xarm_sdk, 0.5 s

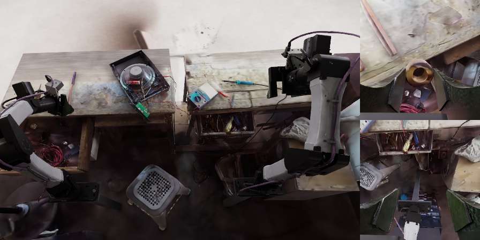R 279 -439 313, 47 1 -88, 3 -100 0, 87. L 386 486 85, 63 -34 -70, -41 -91 7, 49. Camera -152 -49 933, 47 -2 -88, -3 -100 0
right.set_servo_cartesian([278.6, -438.8, 313.0, 179.8, -27.8, 1.6])
right.set_gripper_position(850)
left.set_servo_cartesian([386.0, 486.1, 85.2, 174.0, -45.5, -19.9])
left.set_gripper_position(483)

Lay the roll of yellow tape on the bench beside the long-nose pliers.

right.set_servo_cartesian([278.4, -438.8, 313.1, 179.8, -27.8, 1.5])
left.set_servo_cartesian([445.5, 462.2, 67.4, 173.2, -42.7, -16.4])
left.set_gripper_position(66)
